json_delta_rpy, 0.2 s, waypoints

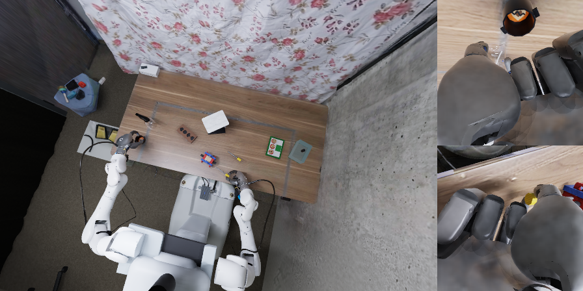R 370 -129 45, -14 73 -67, -70 40 59, 13, tips -24 -158 231, -23 -179 231, 0 -139 141, 17 -145 132, 34 -150 121. L 461 487 119, 24 -22 -95, 65 76 -1, 37, tips -43 145 235, -42 192 234, -8 139 139, 10 147 132, 30 150 125. Camera 310 -83 1305, 19 5 -98, 25 -97 0

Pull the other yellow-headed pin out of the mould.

{"right": {"position": {"x": 1.9, "y": -17.7, "z": 2.2}, "rotation": {"roll": -2.2, "pitch": -3.2, "yaw": -1.8}, "grip": 0.00, "index": {"index_x": 0.0, "index_y": 0.1, "index_z": 0.0}}, "left": {"position": {"x": -4.1, "y": -37.7, "z": 1.4}, "rotation": {"roll": 1.5, "pitch": 0.5, "yaw": -4.3}, "grip": 0.40, "thumb": {"thumb_x": 0.1, "thumb_y": 0.2, "thumb_z": 0.0}, "index": {"index_x": 0.3, "index_y": -0.8, "index_z": -0.2}, "middle": {"middle_x": 0.0, "middle_y": 0.0, "middle_z": 0.1}}}
